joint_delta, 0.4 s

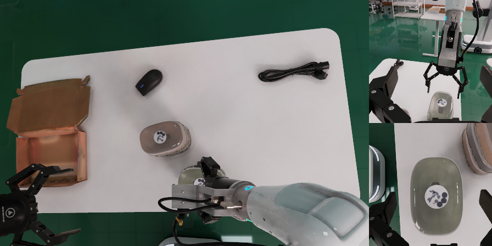R joints 98 -48 -62 76 -84 -84 28, 380 -123 190, -1 46 -89, 100 2 0, 103. L joints -61 35 16 -72 43 84 -11, 379 62 451, 22 -97 -12, -97 -23 3, 103. Camera 456 -200 894, 13 16 -98, 2 -99 -16

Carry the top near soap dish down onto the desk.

R463492452464501570456500
